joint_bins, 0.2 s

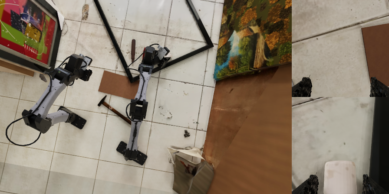R joints 19 160 139 -23 41 16, 663 -114 39, 73 -44 -52, -37 -90 23, 44. L joints 3 80 69 -59 0 -1, 308 249 154, 33 2 -94, 6 -100 0, 58. Camera 259 -185 1302, 8 4 -100, 50 -87 0

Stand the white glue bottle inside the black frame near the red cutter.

128 130 131 127 128 128 121 128 128 128 128 128 128 159
